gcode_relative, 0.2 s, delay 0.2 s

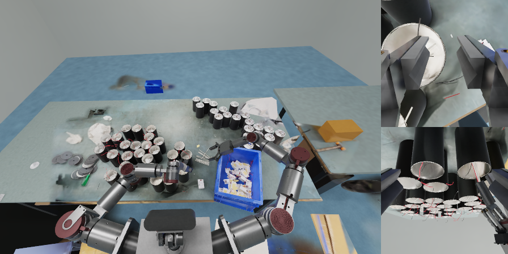R 492 -204 281, 11 68 -72, -98 19 2, 81. L 422 -40 215, 37 -20 -91, -48 -88 -1, 28. Camera -110 -69 1282, 66 0 -75, -2 -100 -2

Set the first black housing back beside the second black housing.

T1 G91 G1 X0.0 Y0.0 Z0.0 A0.0 B0.0 C0.0 S82.6
T2 G91 G1 X0.1 Y0.1 Z-27.4 A0.0 B0.0 C0.0 S29.8
